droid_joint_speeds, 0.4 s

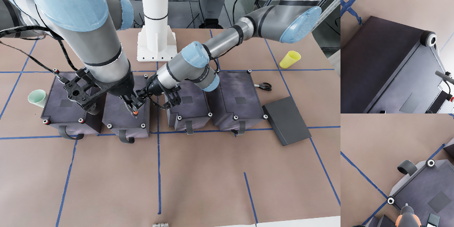R joints 50 -31 87 -112 124 96, 590 -85 298, -1 4 -100, -71 -70 -2, 34. L joints -36 -142 -69 -150 -120 -127, 518 -94 188, 9 -70 -70, 59 -53 61, 56. Camera 807 9 705, -40 7 -91, 6 100 5

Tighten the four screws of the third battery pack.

[-0.12, -0.44, 0.76, -0.36, -0.05, -1.67, 0.89, 0.00, 0.00, -0.01, 0.00, 0.00, 0.00, 0.37]
